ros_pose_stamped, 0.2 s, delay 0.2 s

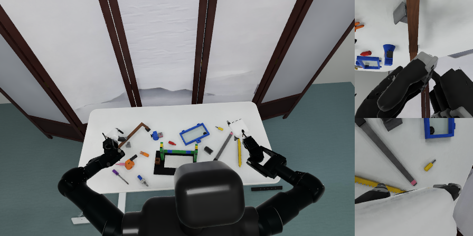R 506 -285 156, 33 10 -94, 90 28 34, 95, tips -18 113 192, -9 206 181, -25 143 149, -46 148 144, -68 151 138. L 535 335 103, 49 -60 -64, 78 62 1, 33, tips 44 115 189, 44 187 194, 49 130 148, 69 134 140, 89 138 129. Camera -104 41 1182, 57 -2 -82, -4 -100 -1
right_pose: {position: {x: 0.5055, y: -0.2850, z: 0.1562}, orientation: {x: 0.585, y: 0.792, z: 0.139, w: 0.103}}
right_gripper: {position: 0.0949}
right_thumb: {thumb_x: -0.0182, thumb_y: 0.1130, thumb_z: 0.1916}
right_index: {index_x: -0.0088, index_y: 0.2056, index_z: 0.1809}
right_middle: {middle_x: -0.0250, middle_y: 0.1427, middle_z: 0.1491}
right_ring: {ring_x: -0.0464, ring_y: 0.1477, ring_z: 0.1436}
right_little: {little_x: -0.0677, little_y: 0.1506, little_z: 0.1381}
left_pose: {position: {x: 0.5354, y: 0.3349, z: 0.1030}, orientation: {x: 0.395, y: 0.813, z: -0.181, w: 0.387}}
left_gripper: {position: 0.0335}
left_thumb: {thumb_x: 0.0440, thumb_y: 0.1152, thumb_z: 0.1893}
left_index: {index_x: 0.0442, index_y: 0.1867, index_z: 0.1937}
left_middle: {middle_x: 0.0493, middle_y: 0.1302, middle_z: 0.1484}
left_ring: {ring_x: 0.0693, ring_y: 0.1343, ring_z: 0.1401}
left_little: {little_x: 0.0894, little_y: 0.1379, little_z: 0.1294}

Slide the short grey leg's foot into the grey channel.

right_pose: {position: {x: 0.5054, y: -0.2852, z: 0.1562}, orientation: {x: 0.585, y: 0.792, z: 0.139, w: 0.103}}
right_gripper: {position: 0.0950}
right_thumb: {thumb_x: -0.0182, thumb_y: 0.1129, thumb_z: 0.1916}
left_pose: {position: {x: 0.5351, y: 0.3330, z: 0.0939}, orientation: {x: 0.392, y: 0.812, z: -0.187, w: 0.389}}
left_gripper: {position: 0.0310}
left_thumb: {thumb_x: 0.0440, thumb_y: 0.1161, thumb_z: 0.1893}
left_index: {index_x: 0.0442, index_y: 0.1868, index_z: 0.1937}
